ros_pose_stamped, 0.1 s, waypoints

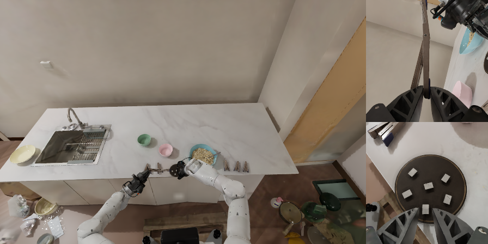R 586 -20 28, 34 38 -86, 74 -67 0, 16. L 550 199 151, 66 -73 17, -9 -31 -95, 8. Camera -65 -10 1250, 69 -4 -72, -8 -100 -2
right_pose: {position: {x: 0.5858, y: -0.0196, z: 0.0277}, orientation: {x: -0.881, y: -0.391, z: -0.243, w: 0.109}}
right_gripper: {position: 0.0161}
left_pose: {position: {x: 0.5501, y: 0.1990, z: 0.1510}, orientation: {x: -0.314, y: 0.561, z: -0.746, w: 0.174}}
left_gripper: {position: 0.0076}

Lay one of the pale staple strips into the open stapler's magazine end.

right_pose: {position: {x: 0.5865, y: -0.0185, z: 0.0248}, orientation: {x: -0.878, y: -0.398, z: -0.242, w: 0.112}}
right_gripper: {position: 0.0152}
left_pose: {position: {x: 0.5504, y: 0.1990, z: 0.1508}, orientation: {x: -0.313, y: 0.564, z: -0.745, w: 0.171}}
left_gripper: {position: 0.0000}
